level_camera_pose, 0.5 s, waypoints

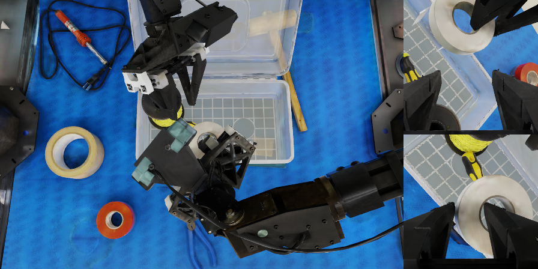R -6 513 72, -24 81 53, 63 -28 72, 25. L -32 489 155, 23 68 -70, -58 -48 -66, 41. Camera 678, 0 98 20, 100 0 0
R498628268476581553563472572025 L492622289523568430442452434041

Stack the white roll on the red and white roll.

R497626266473581552563474574000 L500620288525567431442453434042
